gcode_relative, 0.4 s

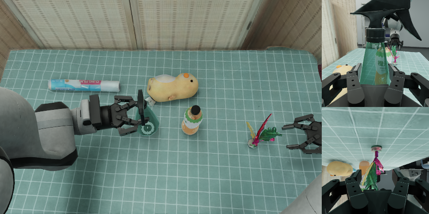R 329 -495 93, 1 91 -42, -100 2 0, 58. L 414 8 185, 15 -98 -11, -99 -15 1, 48. Camera 140 -45 880, 38 -1 -92, -4 -100 -1

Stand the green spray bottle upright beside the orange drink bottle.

T1 G91 G1 X0.0 Y0.0 Z0.0 A0.0 B0.0 C0.0 S58.1
T2 G91 G1 X0.5 Y-0.2 Z-0.5 A0.1 B0.2 C-0.2 S85.0
